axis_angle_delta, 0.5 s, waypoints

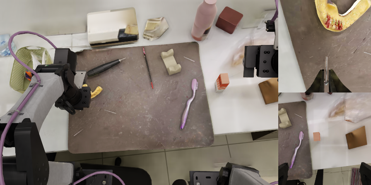R 276 -275 310, 46 -1 -89, -1 -100 1, 90. L 241 234 68, 0 0 -100, 0 -100 0, 5. Camera -3 -5 861, 34 5 -94, 2 -100 -5

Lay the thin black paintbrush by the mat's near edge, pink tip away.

right position: 0.0 0.0 0.0
left position: -0.2 0.0 1.3; rotation: -0.04 1.00 -0.01 0.3; gripper: 0.0
